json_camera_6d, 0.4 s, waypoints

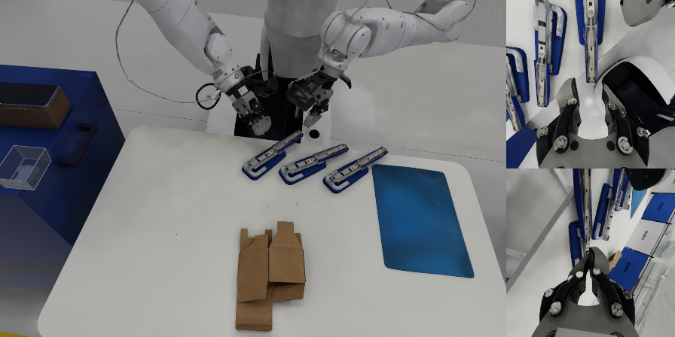R 28 -104 888, 55 81 21, 48 -10 -87, 0. L 143 -140 912, -34 74 58, -67 -62 41, 36. Camera 729, 3 -59 -81
{"right": {"position": [0.028, -0.104, 0.888], "rotation": [0.680, -0.582, 0.446, 0.482, -0.104, -0.870], "gripper": 0.000}, "left": {"position": [0.143, -0.140, 0.912], "rotation": [-0.665, 0.246, -0.705, -0.667, -0.621, 0.413], "gripper": 0.036}}

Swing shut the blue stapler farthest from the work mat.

{"right": {"position": [0.033, -0.096, 0.890], "rotation": [0.679, -0.582, 0.448, 0.481, -0.109, -0.870], "gripper": 0.000}, "left": {"position": [0.153, -0.141, 0.932], "rotation": [-0.684, 0.289, -0.670, -0.670, -0.613, 0.419], "gripper": 0.036}}
